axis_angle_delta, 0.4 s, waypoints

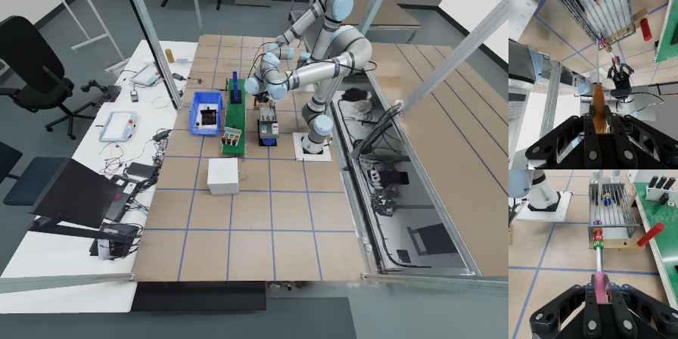R 300 -42 124, -3 52 -85, 100 5 0, 20. L 299 142 355, -50 -76 -42, 84 -55 0, 28. Camera 461 1142 1032, -4 -49 -87, -100 0 5

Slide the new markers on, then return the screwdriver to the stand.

right position: 0.0 1.7 0.0; rotation: -0.48 -0.83 0.27 0.1; gripper: 0.0
left position: 0.0 0.0 -0.1; rotation: -0.74 0.52 0.43 0.1; gripper: 0.0
